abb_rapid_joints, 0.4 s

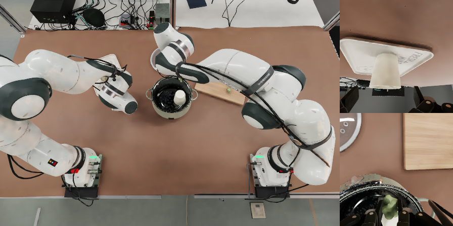R joints 64 42 -20 -74 5 100 66, 448 -31 176, -6 -27 -96, -34 -90 28, 27. L joints -28 13 -11 -148 91 121 21, 446 403 100, 65 54 -54, -65 76 -1, 89. Camera -89 25 1037, 35 1 -94, 0 -100 -1
T_ROB_R: MoveAbsJ [64.4,41.7,-20.1,-73.8,5.3,99.6,66.0], vmax, fine, tool0;
T_ROB_R: g_MoveTo 27.5;
T_ROB_L: MoveAbsJ [-27.6,13.1,-11.2,-148.4,90.7,121.0,20.8], vmax, fine, tool0;
T_ROB_L: g_MoveTo 89.4;

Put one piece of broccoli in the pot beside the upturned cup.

T_ROB_R: MoveAbsJ [66.7,50.2,-19.4,-58.1,2.1,89.7,67.1], vmax, fine, tool0;
T_ROB_R: g_MoveTo 0.4;
T_ROB_L: MoveAbsJ [-28.0,15.4,-11.2,-146.3,91.4,118.4,21.2], vmax, fine, tool0;
